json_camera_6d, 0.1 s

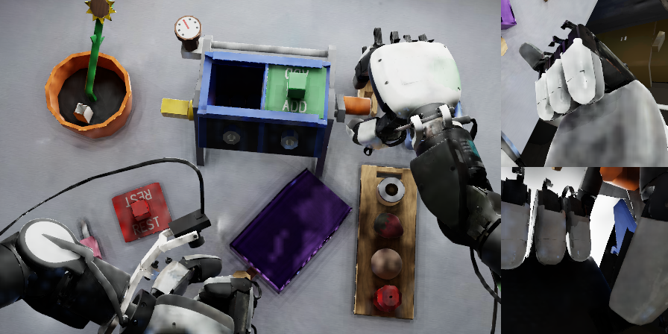R 136 -81 862, -75 -1 66, -9 99 -9, 38, tips 44 105 69, 46 42 75, 27 74 5, 40 74 -9, 51 73 -27. L -22 138 809, 17 8 98, 73 66 -18, 36, tips 35 -104 70, 35 -42 72, 12 -75 5, 24 -76 -10, 38 -78 -26. Camera 890, 0 -27 -96
{"right": {"position": [0.136, -0.081, 0.862], "rotation": [0.656, 0.130, 0.744, -0.093, 0.991, -0.091], "gripper": 0.038, "thumb": [0.044, 0.105, 0.069], "index": [0.046, 0.042, 0.075], "middle": [0.027, 0.074, 0.005], "ring": [0.040, 0.074, -0.009], "little": [0.051, 0.073, -0.027]}, "left": {"position": [-0.022, 0.138, 0.809], "rotation": [0.662, -0.747, -0.057, 0.729, 0.660, -0.179], "gripper": 0.036, "thumb": [0.035, -0.104, 0.070], "index": [0.035, -0.042, 0.072], "middle": [0.012, -0.075, 0.005], "ring": [0.024, -0.076, -0.010], "little": [0.038, -0.078, -0.026]}}

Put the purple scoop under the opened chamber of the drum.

{"right": {"position": [0.136, -0.081, 0.863], "rotation": [0.656, 0.130, 0.743, -0.094, 0.991, -0.091], "gripper": 0.044, "thumb": [0.044, 0.104, 0.069], "index": [0.046, 0.043, 0.075], "middle": [0.027, 0.074, 0.005], "ring": [0.040, 0.074, -0.009], "little": [0.051, 0.073, -0.027]}, "left": {"position": [-0.020, 0.139, 0.809], "rotation": [0.663, -0.746, -0.060, 0.725, 0.660, -0.198], "gripper": 0.043, "thumb": [0.035, -0.103, 0.070], "index": [0.035, -0.042, 0.072], "middle": [0.012, -0.075, 0.005], "ring": [0.024, -0.076, -0.010], "little": [0.038, -0.078, -0.026]}}
